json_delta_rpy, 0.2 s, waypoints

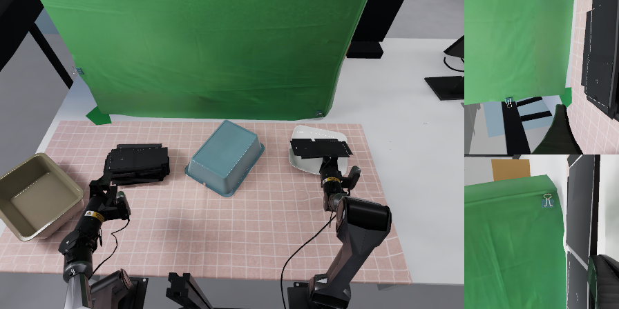R 452 -381 108, 94 -13 -31, -31 5 -95, 1. L 279 342 211, 96 2 -29, -29 1 -96, 51. Camera -101 -39 941, 56 1 -83, 2 -100 0

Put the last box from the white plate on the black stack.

{"right": {"position": {"x": -6.7, "y": 17.7, "z": 4.7}, "rotation": {"roll": -1.0, "pitch": -0.1, "yaw": 0.0}, "grip": 0.00}, "left": {"position": {"x": 1.1, "y": -22.8, "z": -1.1}, "rotation": {"roll": -13.0, "pitch": -2.0, "yaw": -0.3}, "grip": 0.50}}
